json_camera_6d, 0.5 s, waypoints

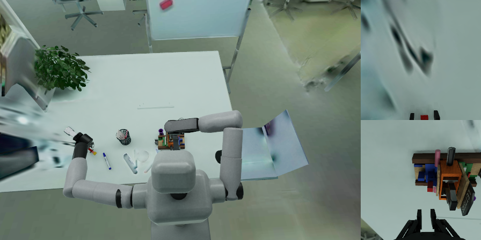R -14 90 1312, 9 17 98, -100 2 9, 15. L -649 201 1409, -27 34 90, 55 -72 43, 37. Camera 1345, 0 -52 -86
{"right": {"position": [-0.014, 0.090, 1.312], "rotation": [0.006, 0.986, -0.167, -0.996, 0.021, 0.091], "gripper": 0.015}, "left": {"position": [-0.649, 0.201, 1.409], "rotation": [-0.791, -0.612, -0.012, 0.547, -0.716, 0.433], "gripper": 0.037}}

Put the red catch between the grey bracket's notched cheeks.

{"right": {"position": [-0.014, 0.090, 1.312], "rotation": [0.007, 0.986, -0.166, -0.996, 0.023, 0.091], "gripper": 0.016}, "left": {"position": [-0.648, 0.201, 1.409], "rotation": [-0.789, -0.614, -0.002, 0.553, -0.713, 0.432], "gripper": 0.000}}
